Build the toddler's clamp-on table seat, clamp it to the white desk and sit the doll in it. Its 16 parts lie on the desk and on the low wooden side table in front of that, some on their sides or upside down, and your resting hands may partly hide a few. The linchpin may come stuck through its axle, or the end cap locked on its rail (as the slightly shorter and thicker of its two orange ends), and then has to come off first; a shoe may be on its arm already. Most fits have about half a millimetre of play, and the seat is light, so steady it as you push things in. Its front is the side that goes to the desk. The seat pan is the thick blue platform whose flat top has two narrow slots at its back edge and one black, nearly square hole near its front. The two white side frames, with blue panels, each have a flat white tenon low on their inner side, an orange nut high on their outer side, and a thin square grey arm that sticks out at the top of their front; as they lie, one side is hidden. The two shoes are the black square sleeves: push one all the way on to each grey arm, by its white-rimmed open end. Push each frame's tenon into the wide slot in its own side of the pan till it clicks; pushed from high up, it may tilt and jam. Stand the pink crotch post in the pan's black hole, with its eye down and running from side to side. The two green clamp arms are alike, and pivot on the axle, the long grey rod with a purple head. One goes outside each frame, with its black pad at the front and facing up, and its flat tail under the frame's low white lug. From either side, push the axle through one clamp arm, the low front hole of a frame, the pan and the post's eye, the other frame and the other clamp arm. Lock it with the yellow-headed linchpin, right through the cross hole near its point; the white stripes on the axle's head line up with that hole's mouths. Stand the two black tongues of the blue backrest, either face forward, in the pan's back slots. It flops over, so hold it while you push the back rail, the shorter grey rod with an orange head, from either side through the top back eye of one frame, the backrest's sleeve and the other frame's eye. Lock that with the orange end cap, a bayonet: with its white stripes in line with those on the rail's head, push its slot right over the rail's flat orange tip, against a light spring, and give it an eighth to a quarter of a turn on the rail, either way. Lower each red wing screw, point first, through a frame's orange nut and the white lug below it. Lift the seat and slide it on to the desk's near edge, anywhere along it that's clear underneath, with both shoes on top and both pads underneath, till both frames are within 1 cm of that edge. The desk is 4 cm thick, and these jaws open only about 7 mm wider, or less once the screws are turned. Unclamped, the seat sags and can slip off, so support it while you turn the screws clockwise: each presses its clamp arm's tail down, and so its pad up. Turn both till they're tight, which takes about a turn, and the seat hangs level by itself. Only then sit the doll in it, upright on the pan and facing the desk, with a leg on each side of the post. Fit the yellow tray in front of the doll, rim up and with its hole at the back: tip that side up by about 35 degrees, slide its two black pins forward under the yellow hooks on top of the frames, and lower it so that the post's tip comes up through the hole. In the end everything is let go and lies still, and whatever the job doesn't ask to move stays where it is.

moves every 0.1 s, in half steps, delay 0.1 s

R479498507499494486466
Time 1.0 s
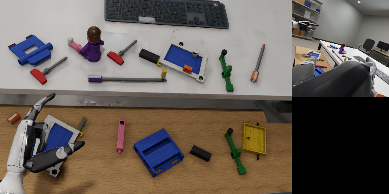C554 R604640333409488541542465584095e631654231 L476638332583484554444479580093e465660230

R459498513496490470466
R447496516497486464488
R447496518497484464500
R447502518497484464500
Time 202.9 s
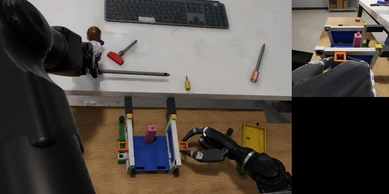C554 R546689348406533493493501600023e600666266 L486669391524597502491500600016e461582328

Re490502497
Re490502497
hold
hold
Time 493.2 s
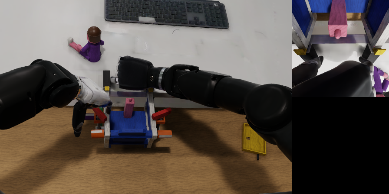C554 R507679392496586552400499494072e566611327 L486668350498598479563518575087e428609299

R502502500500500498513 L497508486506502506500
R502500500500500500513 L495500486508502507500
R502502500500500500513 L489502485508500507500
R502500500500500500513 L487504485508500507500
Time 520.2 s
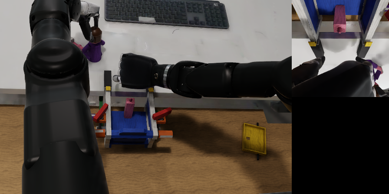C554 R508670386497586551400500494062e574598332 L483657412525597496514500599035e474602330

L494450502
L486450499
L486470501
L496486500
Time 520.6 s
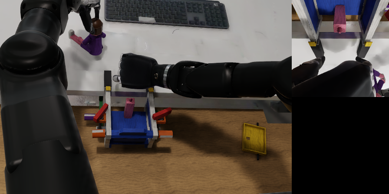C554 R508670386497586551400500494062e574598332 L483650412525597497514499599035e466598329

L498498498
L496500498
L492502499
L492502499
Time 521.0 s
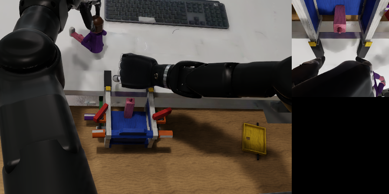C554 R508670386497586551400500494062e574598332 L483648412525597497515499599035e465598329

L496502500
hold
hold
R519490493495508512500
R537478487488516521500
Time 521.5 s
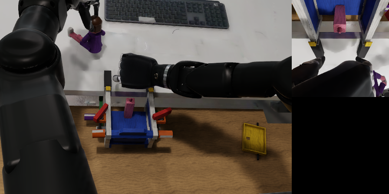C554 R508669386496586551400498494062e575597333 L482649412525597497514499599035e465598329

R553476488484520525500
R557474490484520527500
R549480488486516523500 L516496473500508498490
R543488487488514521500e577522496 L528492446500516498490
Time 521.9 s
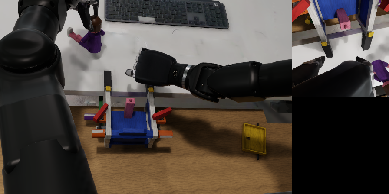C554 R516663383487589544402482508062e588595334 L483648412525597497515499599035e464597328

R533490488489512519500e571528493 L523492435500520500490
R537496489487514519500 L515488437498516502490
R541498489489514519500 L519482437498516502490
R537496487489512519500 L522478439500518500490
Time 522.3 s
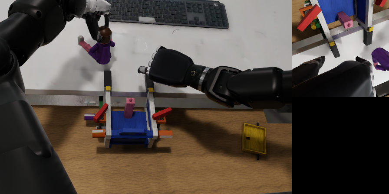C554 R522660381479590539406470518062e600598333 L490646400524597493528500596035e451597322

R535496487489512519500 L522478439500518500490
R535494489489514519500e560540478 L522478439500516500490
R533496488489512519500e560546474 L524478442500516500490
R537504485487514519500 L526484440500518500490
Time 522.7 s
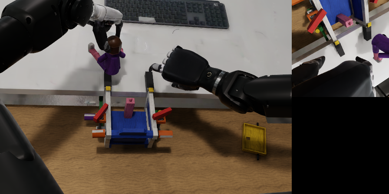C554 R528657379469589535413459528062e610602331 L496642388523597490540500591035e443594318

R539508485489514517500 L527490436500518500490
R535504485489512517500 L527492438500516500490
R535502487489512519500e549546465 L526506440500516500490
R537502489489514519500e549554459 L528518440500518500490e485524485
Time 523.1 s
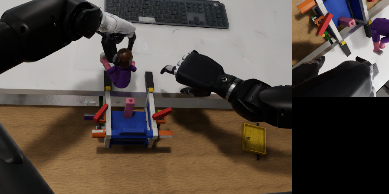C554 R534657377462587531421452538062e619608326 L502639376522597487552500585035e439593315

R539512487487514519500 L526524442500516500490e489528485
R535514483487512517500 L524536446500514500490
R533510482489512519500 L524546450500514500490
R531506484491512519500e533546458 L524550452500514500490
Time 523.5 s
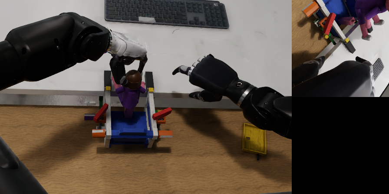C554 R540657375453584528431446548062e627616320 L508645364519597484562500578035e437597312

R539512483486516521500e538556447 L514532471500508500490
R548518479482518525500 L507512490
R552524476482518527500
R552522478484518527500 L502498504
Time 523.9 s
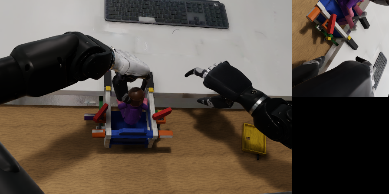C554 R548658372443578527447440560062e633624311 L510650359518597482566502575035e437601311

R548522479484518525500e529550436 L504498504
R539520481486514521500e520550439 L502498504
R534522480489512517500
R519518485493508510500
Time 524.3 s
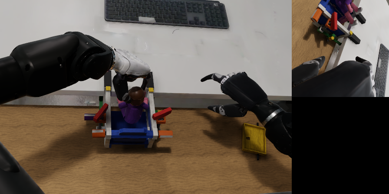C554 R556660370434570527464439570062e638631302 L510650359518597483566501575035e437601311

R513514489493506508500 Le500512498
R513508493495506510500 Le502512498
R515508493495506510500e502526468
R515510493495506510500e500528466 L500504496
